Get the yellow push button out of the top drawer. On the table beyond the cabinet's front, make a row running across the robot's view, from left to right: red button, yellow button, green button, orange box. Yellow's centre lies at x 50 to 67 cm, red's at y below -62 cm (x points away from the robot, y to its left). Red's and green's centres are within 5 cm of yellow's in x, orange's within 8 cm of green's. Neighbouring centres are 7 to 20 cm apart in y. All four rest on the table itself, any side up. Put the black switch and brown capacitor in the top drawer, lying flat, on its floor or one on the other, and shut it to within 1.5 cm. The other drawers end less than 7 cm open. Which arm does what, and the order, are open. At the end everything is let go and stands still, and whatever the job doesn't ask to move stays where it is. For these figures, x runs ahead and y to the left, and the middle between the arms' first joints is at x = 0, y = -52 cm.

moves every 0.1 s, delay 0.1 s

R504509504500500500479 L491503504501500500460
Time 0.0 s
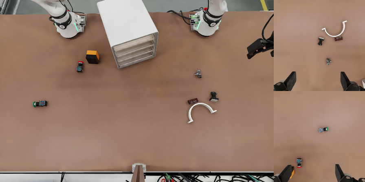C570 R348640340497600497400498506088e363592459 L617645336503600502400503493089e624593452

R508517509500500500479 L482507507502499501460
R517535517500500500479 L463514515505498501460
R525549526499500500495 L446520522508497502460
R533561537 L432525529512496503460
R537567545 L425528533515496504460
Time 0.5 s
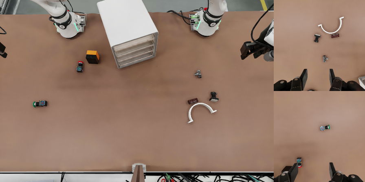C570 R352651342497600499400498505067e363592462 L607650340502600507400502492042e623593451

R538570550498501499500 L423529534518495504464
R537570551 L424529532519494504480
R536570550 L425529531521494505491
R537570548498501498500 L424527530522494505500
R538569546498501498500 L424524528523493505500
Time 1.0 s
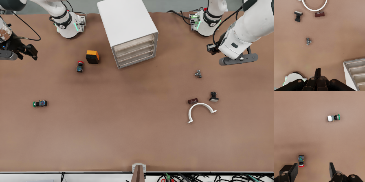C570 R365679357497600501400497504067e365592474 L578662353496596528401500486000e620595445

R538569545498501498500 L423522527523493505500
R537568544498501498500 L422521526523493506500
R537567543498501498500 L422521526524494506500
R536567543497501498500 L422521527524494505500
R536566542497502498500 L422521527523494505500
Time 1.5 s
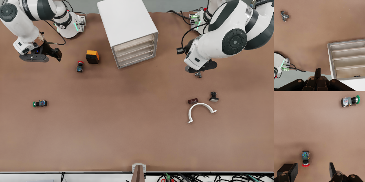C570 R378708371497600502400497503067e366593479 L549674366486584553403498478000e615601431

R534563540498502498500 L422521527522495504500
R532561537498502498500 L421521526521495504500
R528552529 L424519523518495504500
R524545522 L426519521515495504500
R519534515 L438514516512496503500
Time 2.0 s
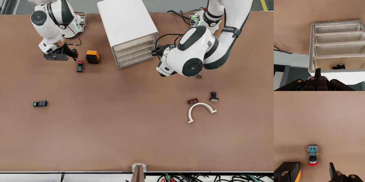C570 R389731386498600499400498503067e367592477 L521684378479567571404500472000e608611418

R516526510 L448509512509497503500
R513518506 L461504506506497502500
R511514505 L469500503505497502500
R509508503 L477497501504497502500
R507505503 L481496500503498501500
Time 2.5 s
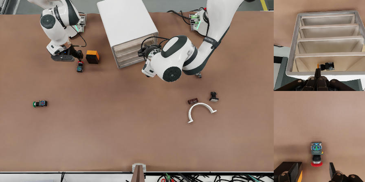C570 R393739389498600500400498503067e368592471 L506690384476559577405500470000e602618413

R506503502 L485495499502498501500
R506502501 L487494498
R505502501 L488494498
R505502502 L489494498
R504502502 L490494498
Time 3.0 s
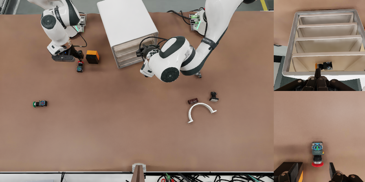C570 R393740389499600500400499504067e369592470 L505691384475559577405500469000e602619412

R503502502 L490495498
R502501501 L491496498
L494498499
L497499499
hold
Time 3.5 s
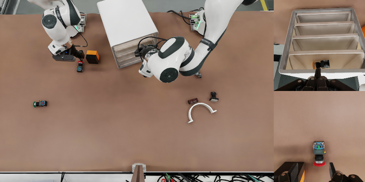C570 R394740390499600499400500505067e369592470 L502689383474558577405500468000e601620411

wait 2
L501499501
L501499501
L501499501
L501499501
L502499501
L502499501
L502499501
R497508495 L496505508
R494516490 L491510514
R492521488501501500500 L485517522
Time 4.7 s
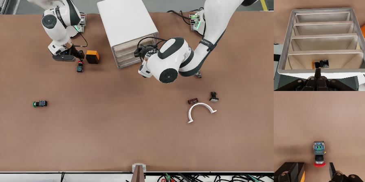C570 R395741390500600499400500505067e369592469 L501690384474557578405500468000e601621411

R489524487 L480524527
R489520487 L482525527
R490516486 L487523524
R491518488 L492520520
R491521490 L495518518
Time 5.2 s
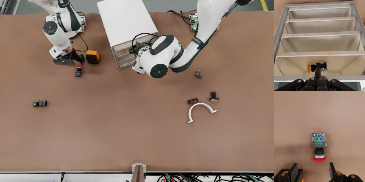C570 R394748387501600500400501508067e371593458 L494695392475557578405500469000e598620412

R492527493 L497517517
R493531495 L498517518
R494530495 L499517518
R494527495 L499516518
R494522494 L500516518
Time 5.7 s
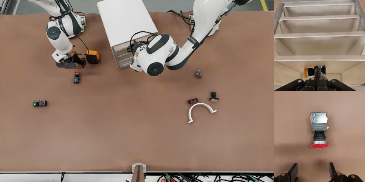C570 R393757387500600500400501507067e372595445 L491701398474556579405502468000e597620413

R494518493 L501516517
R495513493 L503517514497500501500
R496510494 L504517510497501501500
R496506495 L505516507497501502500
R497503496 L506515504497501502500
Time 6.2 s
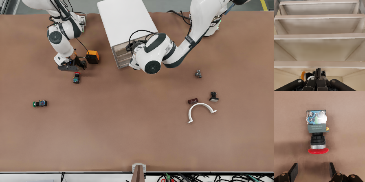C570 R392764386501600500400501508067e372598436 L490705403475556579405503468000e596620414

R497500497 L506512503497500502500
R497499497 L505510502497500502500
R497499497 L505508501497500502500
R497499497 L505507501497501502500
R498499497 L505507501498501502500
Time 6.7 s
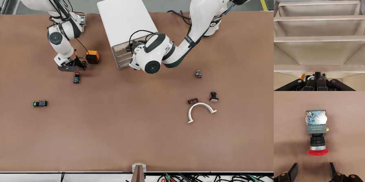C570 R392764386500600500400500507067e372599435 L490707403475556579405502468000e596620414

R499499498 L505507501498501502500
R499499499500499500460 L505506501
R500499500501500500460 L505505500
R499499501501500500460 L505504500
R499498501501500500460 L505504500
